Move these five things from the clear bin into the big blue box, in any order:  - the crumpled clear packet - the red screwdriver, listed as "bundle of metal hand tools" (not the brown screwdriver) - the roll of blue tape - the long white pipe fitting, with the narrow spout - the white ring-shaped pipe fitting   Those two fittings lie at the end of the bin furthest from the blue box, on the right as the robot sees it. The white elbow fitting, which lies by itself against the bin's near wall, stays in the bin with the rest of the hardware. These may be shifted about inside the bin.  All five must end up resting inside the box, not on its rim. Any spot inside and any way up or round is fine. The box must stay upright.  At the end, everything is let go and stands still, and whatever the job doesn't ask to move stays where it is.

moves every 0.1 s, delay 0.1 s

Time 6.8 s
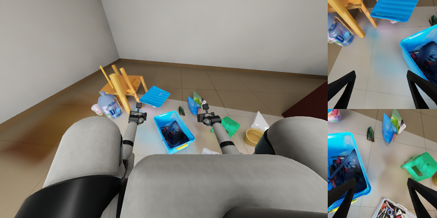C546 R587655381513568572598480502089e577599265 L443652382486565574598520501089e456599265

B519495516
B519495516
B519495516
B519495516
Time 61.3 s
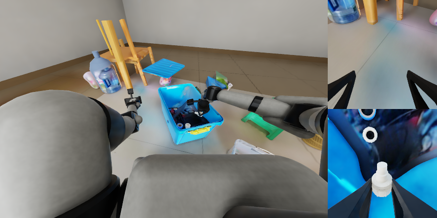C545 R564629362500600499524501597031e602550291 L430635417476547585596500527089e465572304

R487526513503506499490
R482530516504506499490
R485523507502504500490
R486521509502505500490
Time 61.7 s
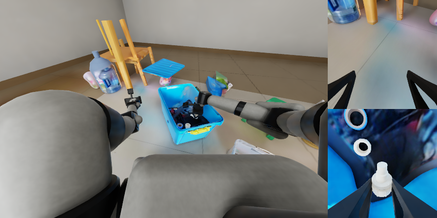C545 R560638365502600501529498596031e595557294 L430635417476547585596500527089e465572304

R486525515503507499490
R485526516504507498490
R480527509502505500490
R485523509502505500490
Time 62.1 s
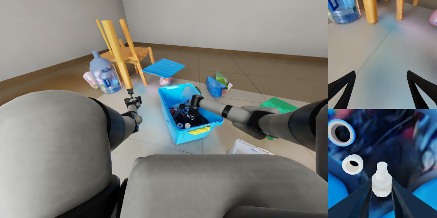C545 R555648371504600505537494593031e586565297 L430635417476547585596500527089e465572304

R489519509503504499490
R490513508503503499490
R491511507
R494510506
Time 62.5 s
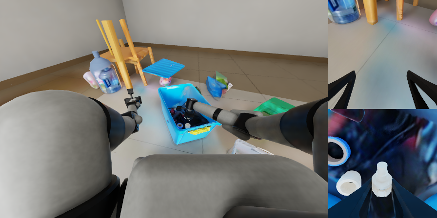C545 R551654373505600507541492591031e579569299 L430635417476547585596500527089e465572304

R495508506
R495507505
R496506505
R496506504
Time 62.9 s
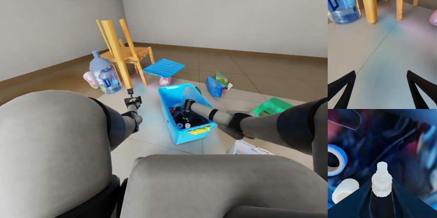C545 R550657375505600507541492591031e575570300 L430635417476547585596500527089e465572304

R496506504
R497505504
R499502503500500500515
R500500502501500500515
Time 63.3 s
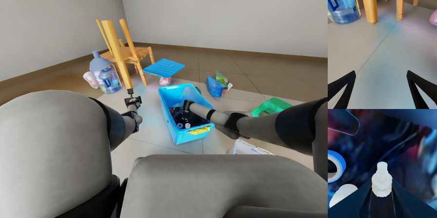C545 R549659375505600507541492591031e573571300 L430635417476547585596500527089e465572304

R501500502501501500514
hold
R501500502
hold
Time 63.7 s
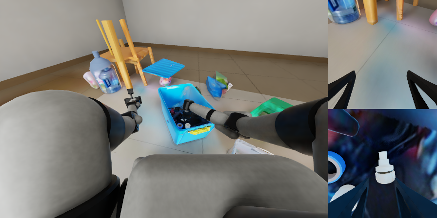C545 R549659376505600507541492591044e573571300 L430635417476547585596500527089e465572304

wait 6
R508490495
R515480491
R523473486498499500500
R530470487498499500500
